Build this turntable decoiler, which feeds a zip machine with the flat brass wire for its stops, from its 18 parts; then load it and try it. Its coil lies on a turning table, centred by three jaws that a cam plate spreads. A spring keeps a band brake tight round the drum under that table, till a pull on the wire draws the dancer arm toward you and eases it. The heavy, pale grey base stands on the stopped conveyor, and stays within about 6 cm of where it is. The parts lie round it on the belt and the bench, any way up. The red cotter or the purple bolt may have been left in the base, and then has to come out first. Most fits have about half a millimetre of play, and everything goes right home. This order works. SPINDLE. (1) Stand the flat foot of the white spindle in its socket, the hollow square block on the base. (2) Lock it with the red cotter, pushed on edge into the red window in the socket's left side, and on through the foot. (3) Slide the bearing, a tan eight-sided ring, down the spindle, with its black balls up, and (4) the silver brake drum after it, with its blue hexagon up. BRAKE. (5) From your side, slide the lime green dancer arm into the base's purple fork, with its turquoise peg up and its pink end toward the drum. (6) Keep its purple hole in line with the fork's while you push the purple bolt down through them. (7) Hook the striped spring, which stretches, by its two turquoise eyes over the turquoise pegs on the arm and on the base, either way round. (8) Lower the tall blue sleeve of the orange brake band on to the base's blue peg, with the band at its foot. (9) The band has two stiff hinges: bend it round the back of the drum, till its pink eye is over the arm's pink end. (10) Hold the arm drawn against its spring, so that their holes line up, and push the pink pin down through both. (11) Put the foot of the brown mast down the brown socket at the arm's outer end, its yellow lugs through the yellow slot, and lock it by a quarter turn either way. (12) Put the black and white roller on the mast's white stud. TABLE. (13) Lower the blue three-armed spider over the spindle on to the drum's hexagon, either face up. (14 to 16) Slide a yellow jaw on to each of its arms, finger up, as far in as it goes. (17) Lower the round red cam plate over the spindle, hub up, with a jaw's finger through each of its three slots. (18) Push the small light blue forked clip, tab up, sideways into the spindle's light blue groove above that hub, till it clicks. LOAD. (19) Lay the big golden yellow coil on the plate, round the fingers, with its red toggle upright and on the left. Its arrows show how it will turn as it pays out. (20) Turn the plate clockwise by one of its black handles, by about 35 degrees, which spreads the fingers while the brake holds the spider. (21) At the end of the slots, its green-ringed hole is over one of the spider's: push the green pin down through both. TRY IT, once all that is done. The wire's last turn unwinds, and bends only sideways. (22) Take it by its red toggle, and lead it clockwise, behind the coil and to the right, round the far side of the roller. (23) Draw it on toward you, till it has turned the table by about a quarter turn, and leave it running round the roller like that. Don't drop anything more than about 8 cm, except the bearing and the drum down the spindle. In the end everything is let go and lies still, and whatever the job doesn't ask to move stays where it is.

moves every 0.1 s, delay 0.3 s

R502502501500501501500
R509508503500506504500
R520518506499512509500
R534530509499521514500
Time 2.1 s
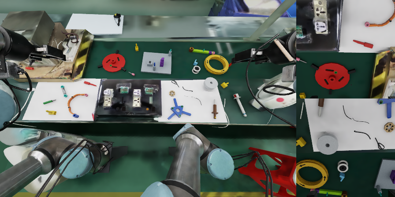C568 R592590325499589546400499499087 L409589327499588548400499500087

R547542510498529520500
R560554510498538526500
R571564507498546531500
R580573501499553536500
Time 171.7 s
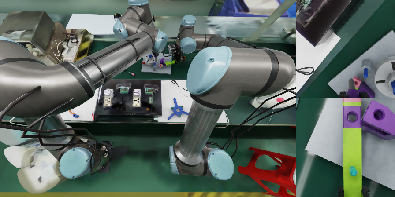C568 R553680401500600500466500594023 L513644384530596500436520575021

R499500503
hold
hold
hold
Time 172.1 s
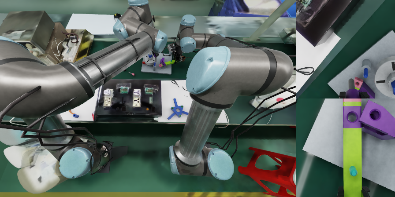C568 R553680402500600500466500594023 L513644384530596500436520575021

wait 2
R499500502
R499500504
R498500504
R498500505
R498500505
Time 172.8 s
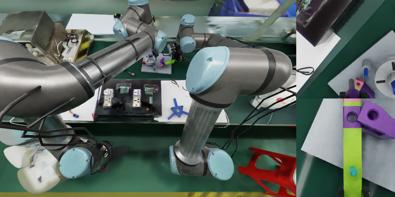C568 R552680402500600500466500594023 L513644384530596500436520575021

R498500506
R498500506
R499500505
R499500504
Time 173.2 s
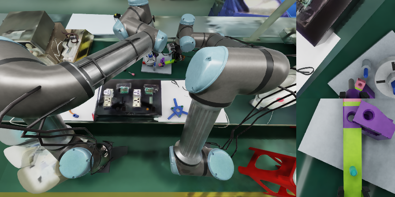C568 R552680404500600500467500594023 L513644384530596500436520575021

R499500504
R499500504
R499500504
R499500504
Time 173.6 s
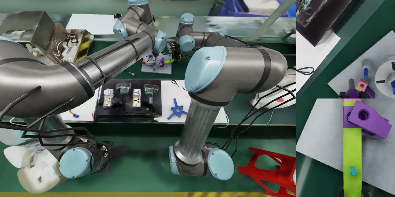C568 R552680405500600500467500594023 L513644384530596500436520575021

R499500504
R499500503
R499500503
R499500503
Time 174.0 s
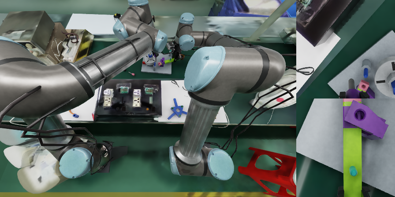C568 R551680406500600500467500594023 L513644384530596500436520575021

R499500503
R499500504
R499500503
R499500503
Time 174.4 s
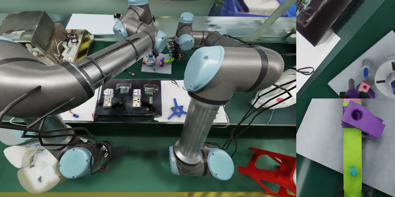C568 R551680407500600500467500594023 L513644384530596500436520575021

hold
hold
hold
hold
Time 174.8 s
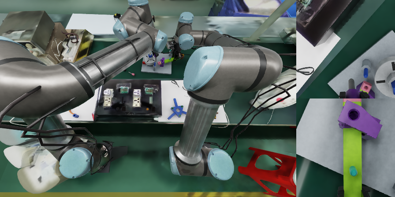C568 R551680407500600500467500594023 L513644384530596500436520575021

hold
R500500500500501500514
R500500500500501500507
R500500500500500500507
R500500500500500500507
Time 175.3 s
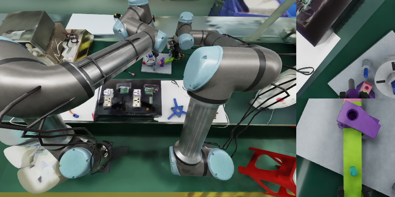C568 R551680408500600500467500594023 L513644384530596500436520575021

R500500500500500500506
hold
hold
hold
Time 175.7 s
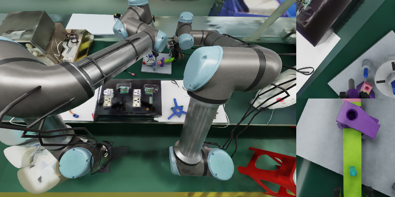C568 R551680408500600500467500594031 L513644384530596500436520575021

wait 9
R500494499
R500488499
R500483500
R500477500
R500474501
R500479501
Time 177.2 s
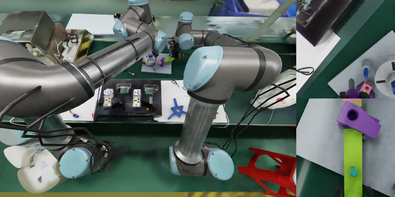C568 R551680407500600500467500594030 L513644384530596500436520575021

R500478501
R500477500
R500475500
R500478500
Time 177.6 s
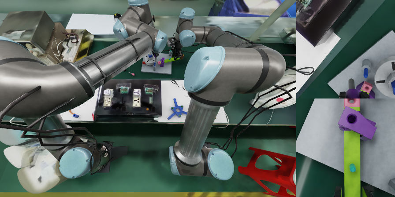C568 R551675407500600500467500594030 L513644384530596500436520575021

R500483500
R500488501
R500492501
R500495501
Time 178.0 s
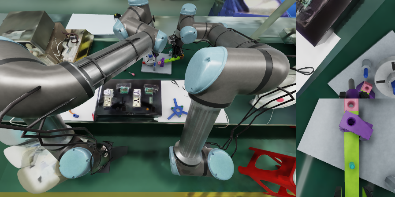C568 R551670407500600500467500594030 L513644384530596500436520575021

R500496500
R500497500
R500497500
hold
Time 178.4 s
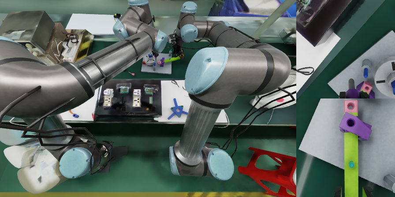C568 R551668407500600500467500594030 L513644384530596500436520575021

hold
hold
hold
hold
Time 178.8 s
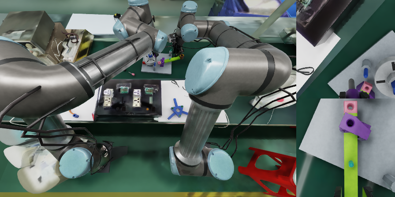C568 R551668408500600500467500594030 L513644384530596500436520575021

hold
R507500503500499500500
R525495511500496500500
R552488522500492500500
R582481533500487500500
R608476538500483500500
R625472538500481500500
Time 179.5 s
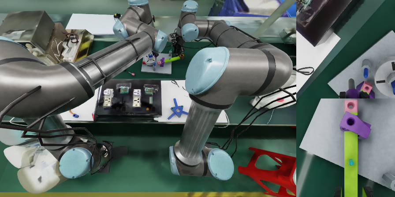C568 R552667408500600500466500594030 L513644384530596500436520575021

R600478528500485500500
R600479522499485500500
R591481516499487500500
R576485511499489500500
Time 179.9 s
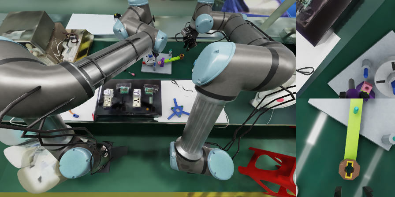C568 R575661417500600500454500589030 L513644384530596500436520575021

R555490507500492500500
R535495504500495500500
R519498502
R510500501
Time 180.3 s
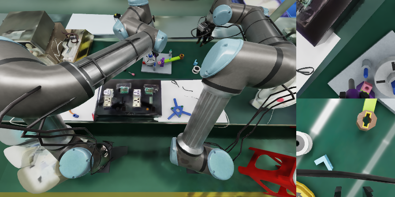C568 R596656422500600500445500583030 L513644384530596500436520575021

R505501501
R503502501
R502502500
hold
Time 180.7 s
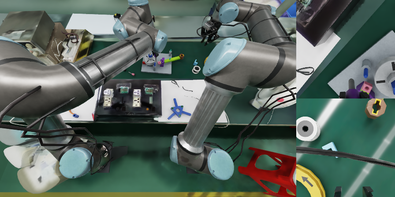C568 R602655422500600500442500581030 L513644384530596500436520575021

hold
hold
hold
hold
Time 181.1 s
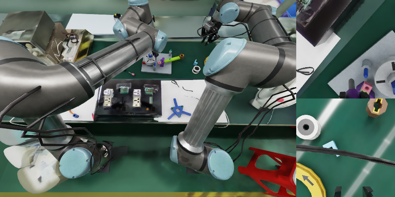C568 R603655422500600500442500581030 L513644384529596500436519575021

L516516517504500504490
L546544548514502510490
L562559563519502512490
L555552555517502511490
L540537538512501507490
L524522521507501504490
L512511511503501502490
L506506505
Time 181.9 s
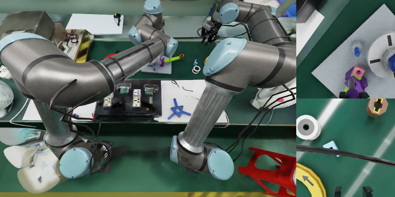C568 R603655422500600500442500581030 L524655396521597511436505577021

L503503503
L502501501
hold
hold
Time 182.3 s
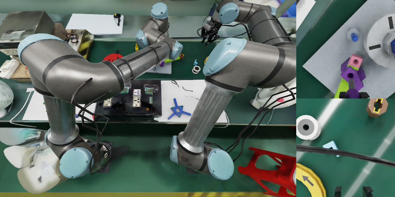C568 R603655422500600500442500581030 L529659399519597515437500578021

hold
hold
hold
L499501499
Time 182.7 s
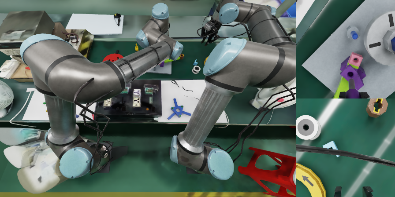C568 R603655422500600500442500581030 L529659400519597515437500578021

hold
L499502500
L499503500
L499503501
L499504501
L499504501
L499505500
L499506500
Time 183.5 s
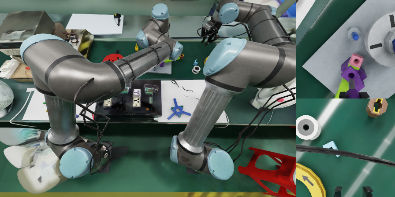C568 R603655422500600500442500581030 L529659400519597515437500578021

L499506500
L500506500
L500505501
L500504501
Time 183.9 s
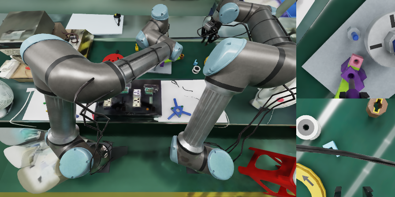C568 R603655422500600500442500581030 L529660400519597515437500578021

L500504500
L500503500
L499502500
L499502500
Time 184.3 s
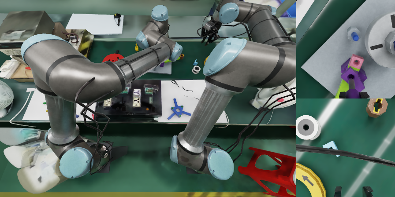C568 R603655422500600500442500581030 L529661400519597515437500578021

hold
hold
hold
hold
hold
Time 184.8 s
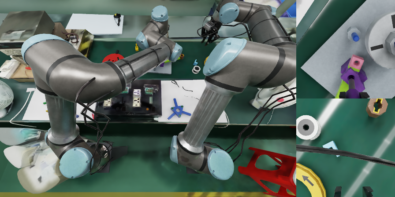C568 R603655422500600500442500581030 L529662400519597515437500578021

L500503500
L500506500
L500510500
L500512500
L500514500
L501514500
L501511500
L500511500
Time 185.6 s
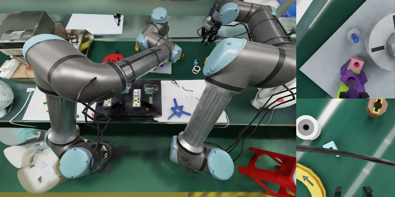C568 R603655422500600500442500581030 L529664400519597515437500578021

L500510500
L500510500
L500510500
L500509500
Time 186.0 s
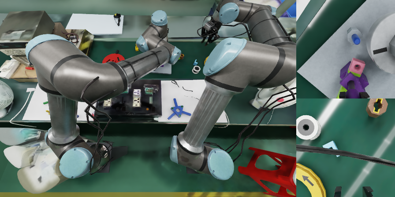C568 R603655422500600500442500581030 L529667400519597515437500578021

L500508500
L500507500
L500506500
L500505500
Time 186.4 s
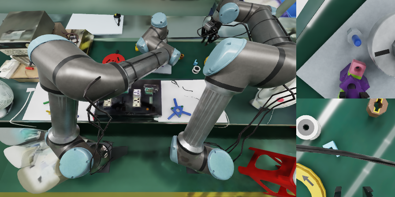C568 R603655422500600500442500581030 L529669400519597515437500578021

L500505500
L500505500
L500505500
L500504500
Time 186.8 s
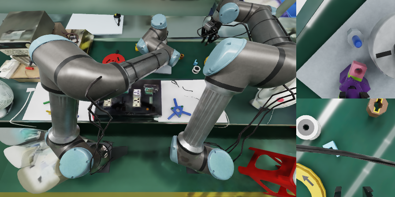C568 R603655422500600500442500581030 L529670400519597515437500578021

L500504500
L500504500
L500504500
L500504500
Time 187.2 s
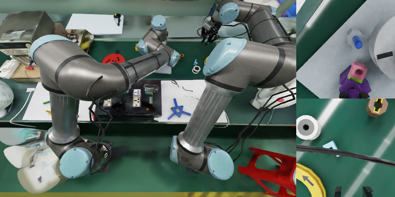C568 R603655422500600500442500581030 L529671400519597515437500578021

L500505500
L500505500
L500505500
L500504500
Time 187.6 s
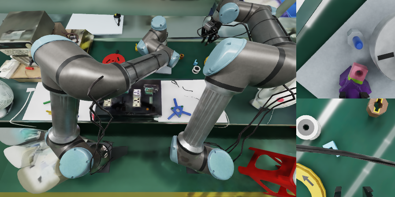C568 R603655422500600500442500581030 L529672400519597515437500578021

L500503500
hold
hold
hold
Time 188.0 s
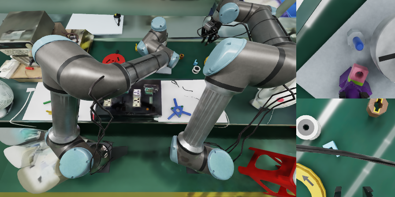C568 R603655422500600500442500581030 L529673400519597515437500578021

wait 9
L500501499500500500514
L500501499500500500507
L500501499500500500507
L500501499500500500507
L500501499500500500507
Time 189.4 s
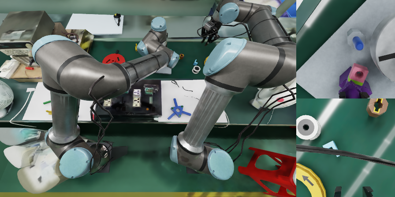C568 R603655422500600500442500581030 L529673400519597515437500578021

hold
hold
hold
hold
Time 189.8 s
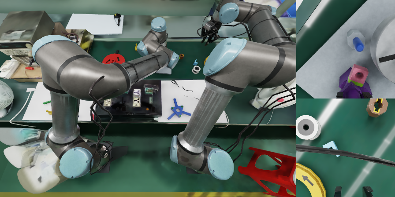C568 R603655422500600500442500581030 L529674400519597515437500578027

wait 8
L499494500
L498488499
L497483498
L496479497
L495477497
L496481498
L497480499
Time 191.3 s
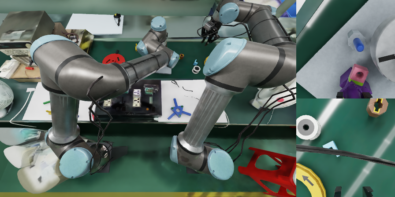C568 R603655422500600500442500581030 L528672399519597515437500578027

L498479500
L499477500
L500476501
L500476501
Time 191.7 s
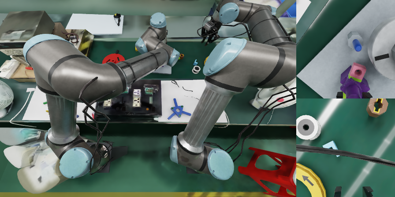C568 R603655422500600500442500581030 L528667398519597515437500578027

L500475501
L500475501
L500481501
L500486501
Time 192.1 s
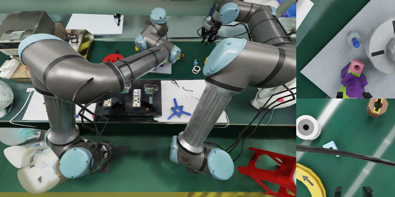C568 R603655422500600500442500581030 L527662398519597515437500578027

L500492501
L500495501
L499497501
L499498501
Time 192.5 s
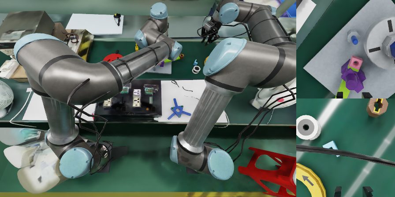C568 R603655422500600500442500581030 L528658398519597515437500578027

hold
hold
hold
hold
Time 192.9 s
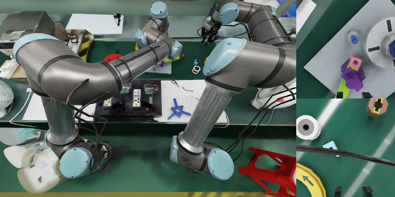C568 R603655422500600500442500581030 L527657398519597515437500578027

L492491498500498500500
L469469494500494500500
L437439485499487500500
L400411472499481501500
L412423475499483501500
L391412461499479501500
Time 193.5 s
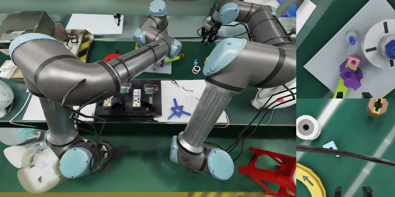C568 R603655422500600500442500581030 L525653398519597516436500577027

L418437468499485501500
L400429455499481501500
L391428444499480500500
L412443452499483500500
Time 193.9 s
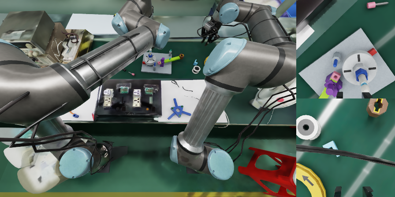C568 R603655422500600500442500581030 L503633392516597518425500566027

L414448449499484500500
L433462457499487500500
L452475469500491501500
L470486480500494501500
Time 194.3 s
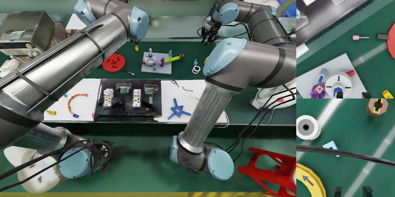C568 R603655422500600500442500581030 L479616381513597520416501554027

L484494489500497501500
L492499494
L496501497
L498502498
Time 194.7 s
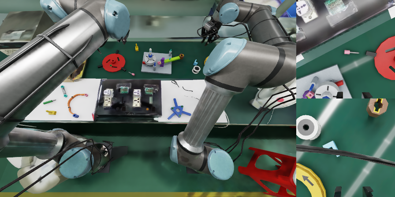C568 R603655422500600500442500581030 L467608373512597521412501547027

L499502499
hold
hold
hold
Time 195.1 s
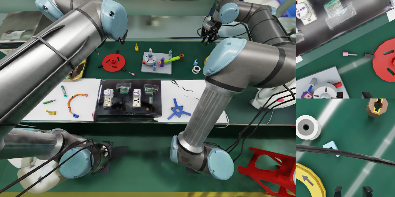C568 R603655422500600500442500581030 L465608371511597521411500546027

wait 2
L493505504500498500500
L470519513500492500500
L435540524499484500500
L391565531499475500500
L403557526499478500500
L370574521499471500500
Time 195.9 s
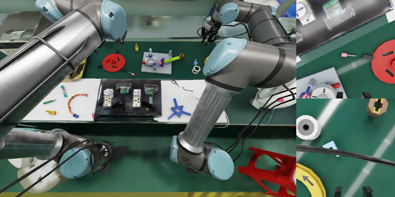C568 R603655422500600500442500581030 L463610372510597521410500544027

L399557512500478500500
L365575502499470500500
L395558498500477500500
L360576483499469500500
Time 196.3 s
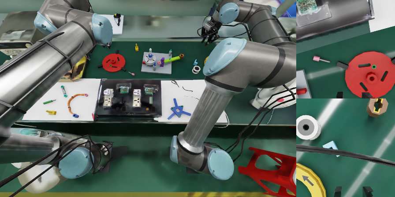C568 R603655422500600500442500581030 L438624379506597522403501525027

L391559482499476500500
L361575462499469500500
L394557467499476500500
L372570446499470500500
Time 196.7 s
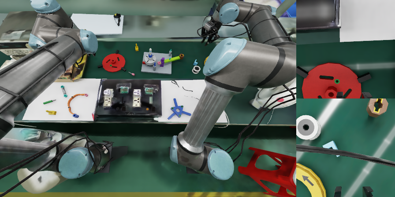C568 R603655422500600500442500581030 L409640379501598522400501503027

L404553455500478500500
L390562436500473500500
L419546448500480500500
L413550435499477500500
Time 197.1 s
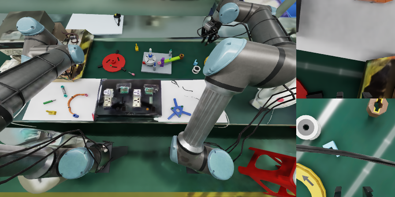C568 R603655422500600500442500581030 L380656370496598521402501480027

L420548431499477500500
L432541438499480500500
L452530454500486500500
L471518471500491500500
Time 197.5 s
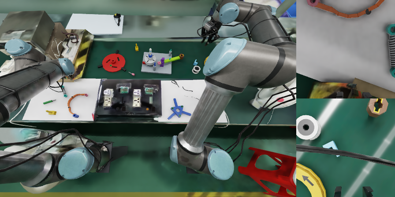C568 R603655422500600500442500581030 L357669356492598520408500462027

L485510484500495500500
L493505492
L497502496
L498501498
